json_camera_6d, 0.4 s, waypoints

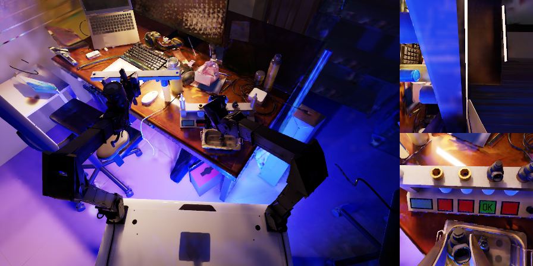R 62 -55 883, -8 -15 98, 100 -1 8, 27. L -249 -228 824, 15 -82 56, -2 -56 -83, 17. Camera 839, -1 -56 -83
{"right": {"position": [0.062, -0.055, 0.883], "rotation": [-0.001, -0.988, -0.155, 0.996, -0.014, 0.083], "gripper": 0.027}, "left": {"position": [-0.249, -0.228, 0.824], "rotation": [-0.989, -0.112, 0.100, -0.019, -0.564, -0.825], "gripper": 0.017}}

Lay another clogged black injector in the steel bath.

{"right": {"position": [0.061, -0.009, 0.912], "rotation": [0.033, -0.986, 0.162, 0.998, 0.041, 0.049], "gripper": 0.000}, "left": {"position": [-0.248, -0.228, 0.824], "rotation": [-0.989, -0.112, 0.100, -0.020, -0.565, -0.825], "gripper": 0.000}}
